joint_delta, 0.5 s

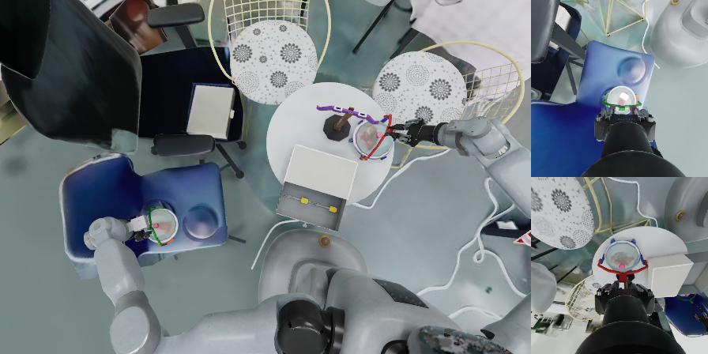R joints 28 50 -68 83 -123 36 36, 582 -36 162, 18 54 -82, -95 30 -1, 22. L joints 132 -19 -69 -58 -7 -17 54, 73 772 -31, 3 -2 -100, -83 -56 -2, 42. Camera 221 327 1141, 12 2 -99, 20 -98 0

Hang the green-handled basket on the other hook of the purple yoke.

R500500500500500500500490 L480521551527502487480501
